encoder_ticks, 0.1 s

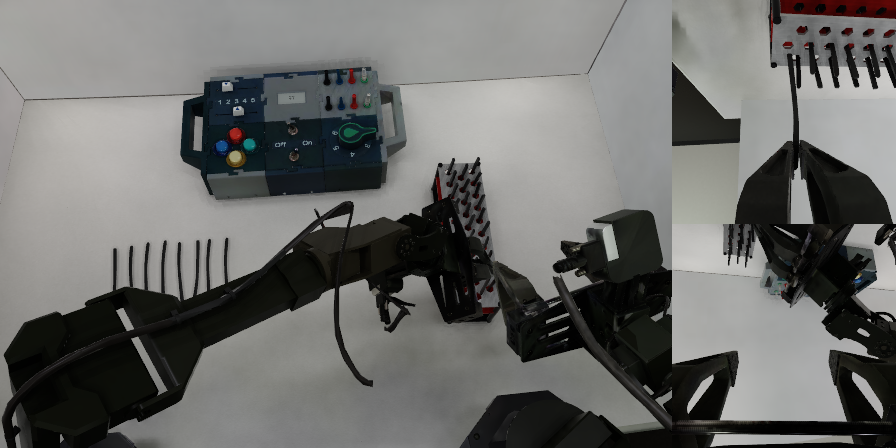R joints 31 -72 46 -17 63 20, 168 -247 385, 79 22 -57, -23 97 6, 71. L joints -60 26 -2 -33 31 -129, 231 -251 205, 4 -67 -74, 100 1 5, 3. Camera -31 -39 931, 43 -2 -90, -9 -100 -2
2403,1225,2577,1859,2766,2281,71,1361,2340,2024,1670,2403,583,3

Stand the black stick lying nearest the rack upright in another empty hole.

2403,1225,2577,1859,2766,2281,71,1360,2340,2032,1669,2402,590,0
